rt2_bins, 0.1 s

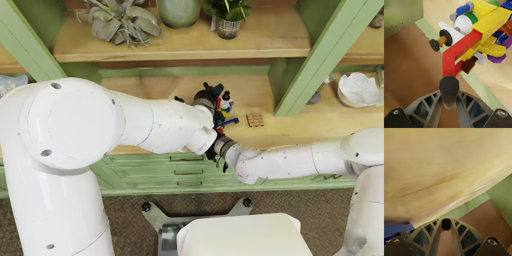R 530 10 49, 74 52 -42, -29 82 50, 13. L 580 -32 211, 83 -26 -49, -22 66 -72, 15. Camera 85 53 809, 50 -2 -87, -5 -100 0

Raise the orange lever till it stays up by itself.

0 128 127 131 136 131 128 255 128 128 128 128 128 128 255
